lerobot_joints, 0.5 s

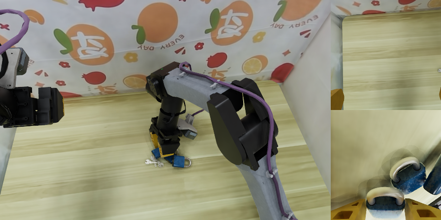R joints 29 135 106 -79 -26 97, 295 18 20, -47 24 -85, -86 -35 37, 34. L joints 12 77 99 -82 6 12, 279 271 310, 50 1 -87, -2 -100 -2, 93. Camera 1 39 695, 54 -6 -84, -11 -99 0
{"right_j1.pos": 29.2, "right_j2.pos": 135.5, "right_j3.pos": 105.5, "right_j4.pos": -79.1, "right_j5.pos": -26.0, "right_j6.pos": 97.4, "right_grip.pos": 37, "left_j1.pos": 11.9, "left_j2.pos": 77.0, "left_j3.pos": 98.9, "left_j4.pos": -82.5, "left_j5.pos": 5.6, "left_j6.pos": 11.8, "left_grip.pos": 100}

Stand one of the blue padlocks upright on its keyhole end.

{"right_j1.pos": 31.3, "right_j2.pos": 134.4, "right_j3.pos": 113.9, "right_j4.pos": -87.6, "right_j5.pos": -19.7, "right_j6.pos": 98.5, "right_grip.pos": 26, "left_j1.pos": 11.9, "left_j2.pos": 77.0, "left_j3.pos": 98.9, "left_j4.pos": -82.5, "left_j5.pos": 5.6, "left_j6.pos": 11.8, "left_grip.pos": 100}
